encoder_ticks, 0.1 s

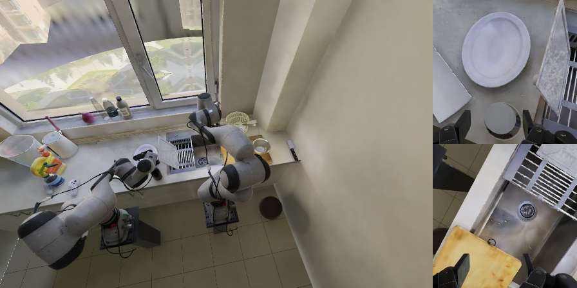R joints 32 -37 -26 -142 -17 107 -106, 374 -351 341, 0 -1 -100, 86 50 -1, 67. L joints -3 -43 -64 -163 -13 145 -70, 282 83 199, 49 18 -85, 34 -94 -1, 66. Camera -376 -274 1322, 56 -10 -82, -18 -98 0
2412,1625,1747,434,1857,3263,847,67,2018,1554,1324,191,1903,3700,1250,66

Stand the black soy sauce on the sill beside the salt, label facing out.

2412,1625,1747,434,1857,3263,847,66,2028,1562,1311,182,1905,3734,1244,26
